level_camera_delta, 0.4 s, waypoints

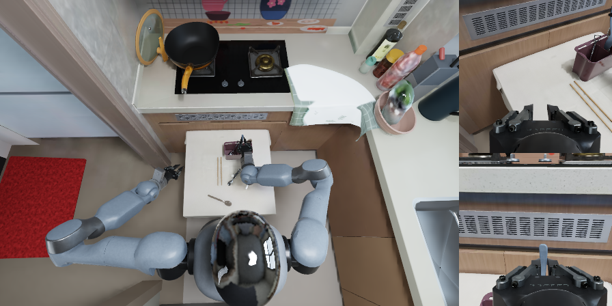R 90 1207 554, -8 40 91, 100 0 9, 11. L -279 1201 366, 33 71 63, 88 0 -47, 23. Camera 1416, 1 94 35, 100 -1 0

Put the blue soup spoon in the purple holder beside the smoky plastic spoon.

R504539499500501499489 L500500500500500500501
